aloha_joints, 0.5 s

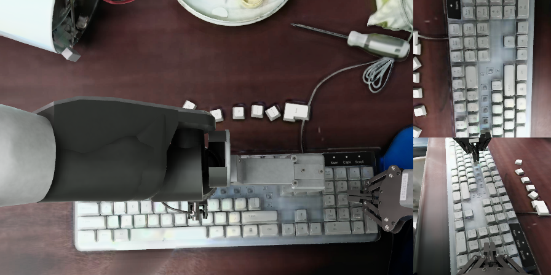R joints -22 48 -9 -106 9 3 55, 274 -131 34, 16 78 -60, 98 -19 1, 0. L joints -97 26 132 -115 -78 52 1, 289 89 41, 3 0 -100, -100 0 -3, 0. Camera 165 80 985, 21 -1 -98, -3 -100 0
[-1.701, 0.452, 2.296, -2.002, -1.368, 0.903, 0.010, 0.00, -0.380, 0.840, -0.158, -1.858, 0.165, 0.053, 0.965, 0.00]

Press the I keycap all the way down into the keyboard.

[-1.670, 0.442, 2.308, -1.982, -1.356, 0.887, 0.023, 0.00, -0.383, 0.841, -0.160, -1.854, 0.162, 0.060, 0.964, 0.00]
